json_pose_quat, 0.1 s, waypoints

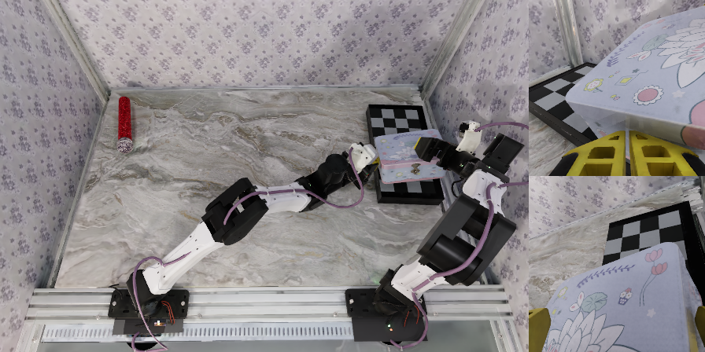R 375 -456 172, 84 27 -46, 6 -91 -41, 93. L 378 -312 105, 52 -85 -8, -85 -52 -1, 0. Camera -175 0 952, 51 1 -86, 0 -100 -1
{"right": {"position": [0.375, -0.456, 0.172], "rotation": [0.199, -0.852, 0.076, -0.477], "gripper": 0.093}, "left": {"position": [0.378, -0.312, 0.105], "rotation": [0.328, 0.640, -0.362, 0.594], "gripper": 0.000}}

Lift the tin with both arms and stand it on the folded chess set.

{"right": {"position": [0.372, -0.445, 0.164], "rotation": [0.234, -0.852, 0.077, -0.462], "gripper": 0.092}, "left": {"position": [0.367, -0.322, 0.119], "rotation": [0.350, 0.618, -0.362, 0.604]}}
